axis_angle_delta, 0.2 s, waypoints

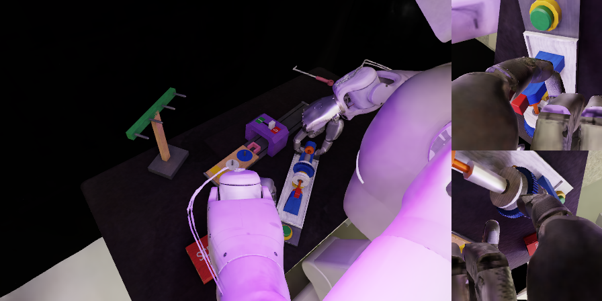R 296 16 127, -20 21 -96, -90 -43 9, 30, tips -56 -75 197, -50 -109 196, -28 -77 100, -9 -79 93, 10 -87 83. L 237 221 97, -34 -19 -92, 84 -50 -21, 0, tips -40 92 188, -42 98 188, -23 75 103, -3 77 97, 16 85 87. Camera 59 525 703, 52 -42 -75, -63 -78 -1

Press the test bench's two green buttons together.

right position: 0.0 0.0 0.0; gripper: 3.2; index: 0.0 0.1 0.0; little: 0.0 0.0 0.0
left position: 0.0 0.0 0.0; little: 0.0 0.0 0.0
